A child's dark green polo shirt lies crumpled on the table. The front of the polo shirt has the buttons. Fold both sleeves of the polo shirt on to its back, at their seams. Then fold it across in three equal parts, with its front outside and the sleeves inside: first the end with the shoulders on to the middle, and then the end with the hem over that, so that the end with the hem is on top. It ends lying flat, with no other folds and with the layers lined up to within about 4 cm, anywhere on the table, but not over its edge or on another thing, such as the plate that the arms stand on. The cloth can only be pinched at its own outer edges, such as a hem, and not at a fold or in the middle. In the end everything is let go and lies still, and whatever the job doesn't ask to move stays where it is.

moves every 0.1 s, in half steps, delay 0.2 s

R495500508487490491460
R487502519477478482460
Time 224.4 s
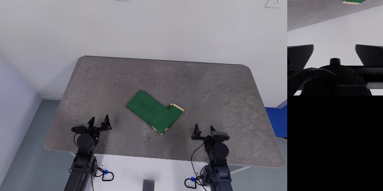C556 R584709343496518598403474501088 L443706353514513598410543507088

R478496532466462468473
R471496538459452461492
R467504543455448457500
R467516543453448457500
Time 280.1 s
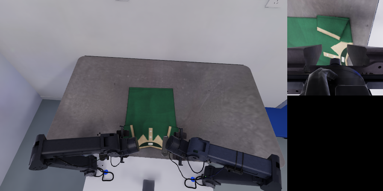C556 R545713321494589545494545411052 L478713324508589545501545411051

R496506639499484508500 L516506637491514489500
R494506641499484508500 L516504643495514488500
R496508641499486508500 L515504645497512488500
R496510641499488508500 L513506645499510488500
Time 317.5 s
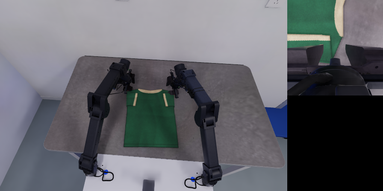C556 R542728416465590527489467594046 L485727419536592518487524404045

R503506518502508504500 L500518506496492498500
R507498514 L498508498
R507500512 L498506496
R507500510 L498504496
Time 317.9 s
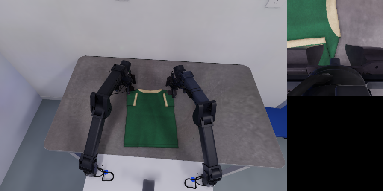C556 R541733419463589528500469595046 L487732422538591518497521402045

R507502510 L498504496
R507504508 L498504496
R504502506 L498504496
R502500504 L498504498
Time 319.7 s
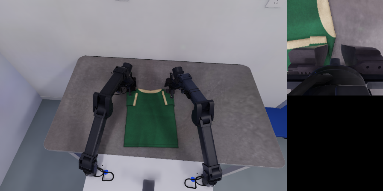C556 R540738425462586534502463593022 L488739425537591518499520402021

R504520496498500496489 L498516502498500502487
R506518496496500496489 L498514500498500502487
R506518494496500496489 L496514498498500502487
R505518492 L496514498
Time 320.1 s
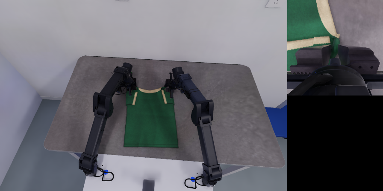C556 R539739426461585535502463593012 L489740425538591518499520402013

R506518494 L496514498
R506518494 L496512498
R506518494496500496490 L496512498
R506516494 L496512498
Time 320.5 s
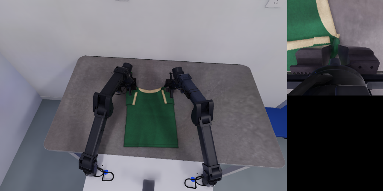C556 R539739426461585535502463593012 L489740425538591518499520402013

R506516494 L496512498
R506516494 L496512498
R506516494496502496515 L496512498
R506516494496502496515 L496512500
R506516494496500496511 L496512498
R507518487492500495500 L496512498
R507520487492500495500 L496512498
R507520487492500497500 L496512500
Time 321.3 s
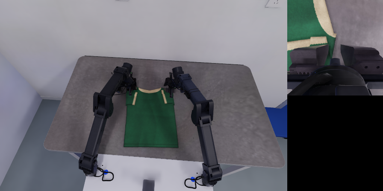C556 R539738427461584537502461592025 L489740425538591518499520402013

R507518489494502496500 L496512500
R507502489494502496500 L496512498
R507486489494500496500 L496512498
R509478487498500498517 L496510500
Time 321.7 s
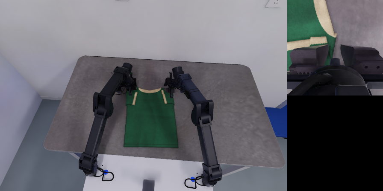C556 R539738427461585536502461592025 L489740425538591518499520402013

R509468491506500502517 L496510500
R506472500508500501509 L496510498
R502478504506500502500 L496510500
R500480506 L496510500
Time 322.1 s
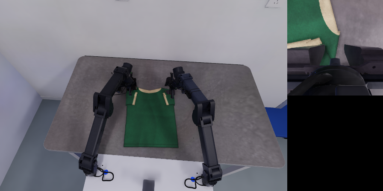C556 R541737424463586534502464593041 L489740425538591518499520402013

R498480506 L496510498
R498480506 L496510498
R498480506 L496510500
R498480506 L496510500
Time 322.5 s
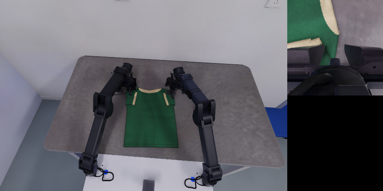C556 R541737423463586534502464593041 L489740425538591518499520402013

R498484506 L496510498
R498488504 L496510498
R496492502 L496510500
R496496502 L496510500
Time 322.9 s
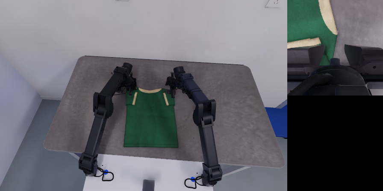C556 R541736424463586535502463593041 L489740425538591518499520402013

R496498500 L496510498
L496510498
L496510500
L496510498
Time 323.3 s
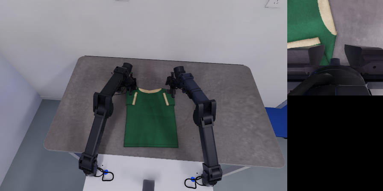C556 R541735424462585536502462592041 L489740425538591518499520402013

L496510498
L496510500
L496510498
L494510498
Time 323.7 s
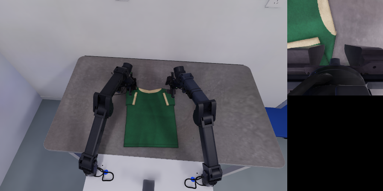C556 R541735424462585536502462592041 L489740425538591518499520402013

L496510500
L496510500
R491512511 L494512498
R481524519 L494512498
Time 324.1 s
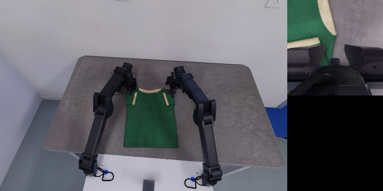C556 R541735424462585536502462592041 L489740425538591518499520402013

R485532515498500500488 L496510500
R494534506494500498488 L496510500
R503526508496500498483 L494510498
R505524508498502500489 L494510498
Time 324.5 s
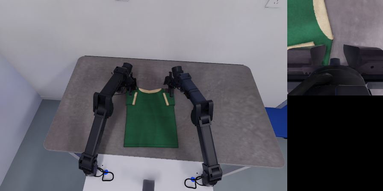C556 R538737427461585537501461592034 L489740425538591518499520402013

R506524504498502500475 L496510498
R504518504498500500480 L494510498
R504514502498500498488 L494512498
R506514498498502498488 L494512500
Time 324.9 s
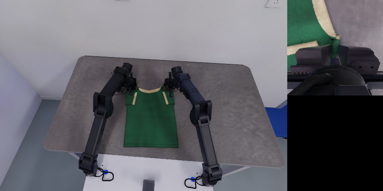C556 R538739428461585536501461592013 L489740425538591518499520402013

R506516498498502498488 L494510500
R506514498 L494510498
R506512498 L494510498
R506512498 L494510498
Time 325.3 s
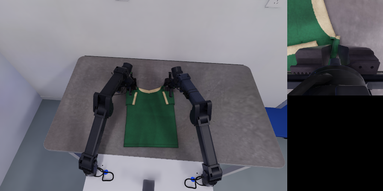C556 R538739429461584537501460592013 L489740425538591518499520402013

R506512498 L494510498
R506510498 L494510500
R506510500 L494512498
R504510498 L494512498
R506486496500504500490 L494488498502500502490
R505464492504506502490 L494466496504498500490
R505432484508508505490 L495434486510498497490
R499402480515508509490 L499404482514498493490
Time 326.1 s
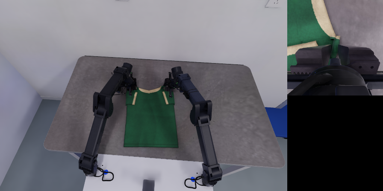C556 R539739428461584537502461592013 L489740425538591519499521402013

R492378476519506513490 L505386480517502487490
R490376467519504515490 L506390469515504487490
R488390449517502515490 L506402449513508485490
R487400437517500515490 L508408439513512485490
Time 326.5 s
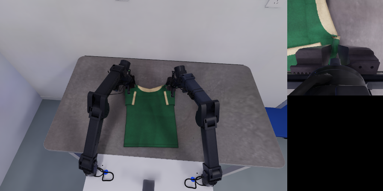C556 R540726422461582542508457590013 L487725420540589524500526403013

R485410431531498516490 L509418435527512486490
R485418427543496517490 L511428431541512487490
R485428429553494514490 L513438431551512486490
R485434431557494512490 L511446435557512488490
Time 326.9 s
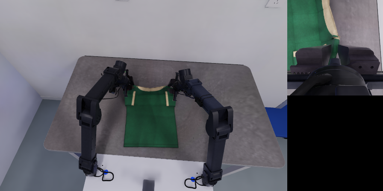C556 R540713407457575551512448585013 L486712407546583530498535406012

R486450423551490506490 L509462425550514492490
R488462415544488503490 L508472417544516497490
R487474409538486501490 L508484411536516499490
R487480409534484502490 L508492411532514502490
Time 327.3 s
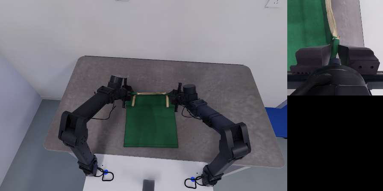C556 R540708390452557567511429569012 L487708390553571547493559420012

R490496417532486498490 L506506417528512504490
R491508424530490494490 L507518425527510506490
R489520435524492492490 L505530437523506506490
R490524445522494494490 L506534445518504505490
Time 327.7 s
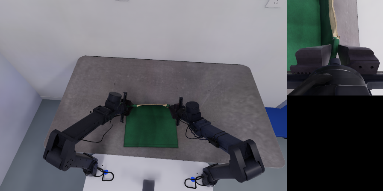C556 R539713372449549571504419559012 L487712372554565553485570430012

R491526457516496497490 L507534459512502503490
R491526465510496499490 L508532467508502501490
R490516477508498501490 L506524477504502498490
R491512483506498502490 L507520485502500496490
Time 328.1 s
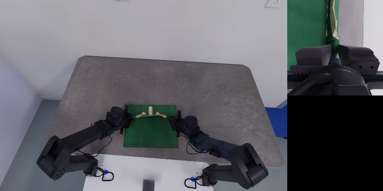C556 R539724360451549572497416555012 L486724360551566556478572434012

R492494495506498506531 L508502495504500496530
R492482501508498505531 L508488501506502496531
R490476505508498505523 L508482505506502496522
R490478503506496506505 L508482503506502496500
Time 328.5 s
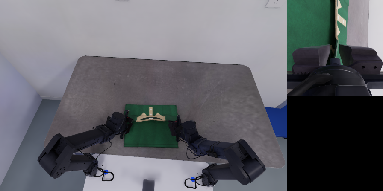C556 R539729356452551572495417555028 L486730356549567555477571433028

R490478503506496506500 L508482503506502496500
R490478503506496506500 L508482503504502494500
R492482503506498506500 L506488504
R494470500496498504520 L506472500494502496521
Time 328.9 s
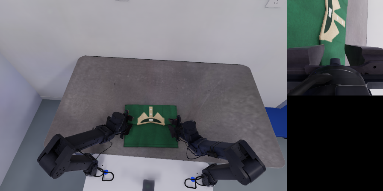C556 R539728356451549572495416554042 L486729357550566556478572434041

R496456496488498503520 L506456498486502499521
R499444488472498500510 L501442490472500500511
R503444480460500499500 L496440478462500503500
R507472455441504492500 L491464455446496508500
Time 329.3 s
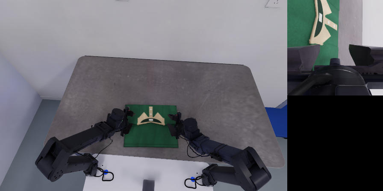C556 R538718357449550570497418557061 L488720358552568552479569430061

R511504433425506487500 L487494433435490515500
R515534409418512474500 L481526409434480527500
R518546394421518462500 L478538395440472536500
R526560384426522451500 L472548390449464546500
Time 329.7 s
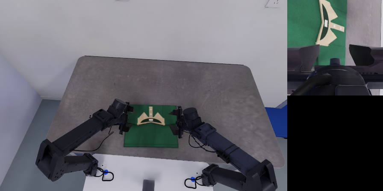C556 R538712351453572551496441580061 L488713351546583532479545413061

R531564379430524449500 L468554388453460549500
R530570390443520458500 L471564398461466541500
R525574404456516467500 L473570410470472530500
R519566432472512478500 L479566435479480520500
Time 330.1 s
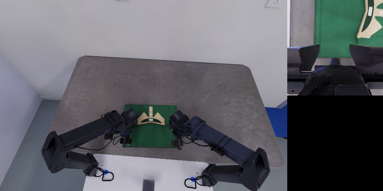C556 R540722330480597516495483598061 L485722331519598509488512401061

R515556453483508487500 L485556455487486513500
R508530477492506495500 L492532478494492506500
R503512490496504496500 L495512488496496502500
R504502494 L496502494
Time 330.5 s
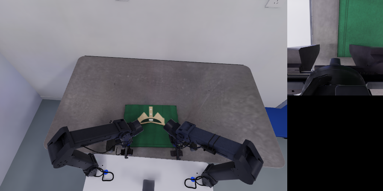C556 R542733319492600501499499600061 L483733320507600500498500400061

R506502494 L491502493
R508502493 L491502493
R508502493 L491502493
R508500495 L493500492
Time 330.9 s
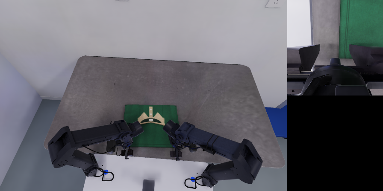C556 R541734318492600500500500600061 L483734319507600500498500400061

R506500496 L494500496
L498500498
hold
hold
